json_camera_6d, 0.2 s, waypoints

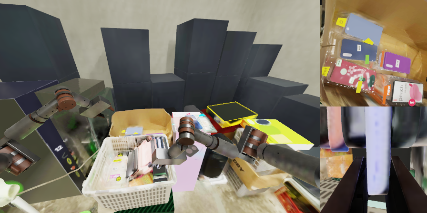R 10 307 583, -30 66 69, 95 16 26, 10. L -354 41 734, 27 36 89, 83 -55 -2, 72. Base. Camera 1416, 0 -87 -49
{"right": {"position": [0.010, 0.307, 0.583], "rotation": [-0.062, -0.731, 0.679, 0.953, 0.158, 0.257], "gripper": 0.010}, "left": {"position": [-0.354, 0.041, 0.734], "rotation": [-0.487, -0.749, 0.450, 0.832, -0.555, -0.024], "gripper": 0.072}, "base": [0.000, 0.000, 0.000]}

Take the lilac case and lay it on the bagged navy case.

{"right": {"position": [0.010, 0.307, 0.582], "rotation": [-0.063, -0.731, 0.679, 0.953, 0.157, 0.258], "gripper": 0.000}, "left": {"position": [-0.354, 0.041, 0.734], "rotation": [-0.487, -0.749, 0.450, 0.831, -0.555, -0.025], "gripper": 0.072}, "base": [0.000, 0.000, 0.000]}
